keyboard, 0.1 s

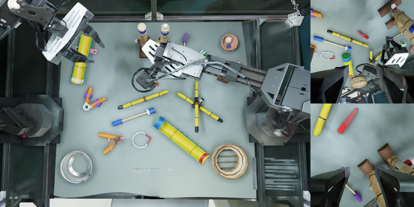R 21 753 212, -11 98 15, -74 -18 64, 41. L -161 560 181, 44 88 -14, 62 -19 76, 40. Camera 854, 0 100 7, 100 0 0

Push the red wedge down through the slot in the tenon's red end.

R> a1 f3 s5 k2 e2 j2 L> a8 r6 s10 i1 e3
